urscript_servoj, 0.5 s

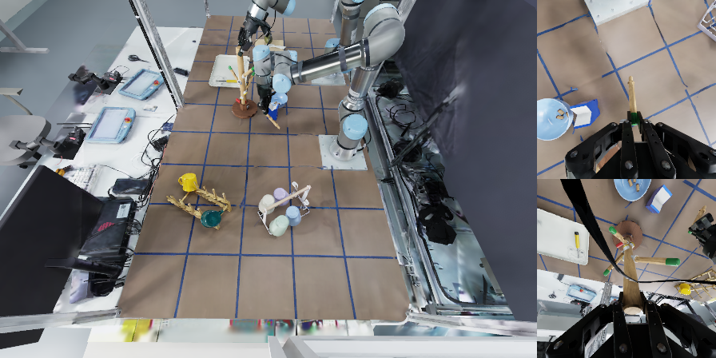R joints 115 -77 81 -124 -94 185, 595 33 383, 48 16 -86, -32 95 0, 35. L joints -95 -94 -110 -72 97 200, 451 227 171, -9 12 -99, 42 91 7, 15. Camera 447 1137 1015, -2 -49 -87, -100 -1 3
servoj([2.0150, -1.3467, 1.4115, -2.1663, -1.6348, 3.2264]) # right
rq_move(153) # right
servoj([-1.6663, -1.6355, -1.9168, -1.2491, 1.6860, 3.4871]) # left
rq_move(213) # left

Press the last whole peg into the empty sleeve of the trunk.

rq_move(254) # right
servoj([-1.4341, -1.6756, -1.6446, -1.3257, 1.4134, 3.2050]) # left
rq_move(255) # left
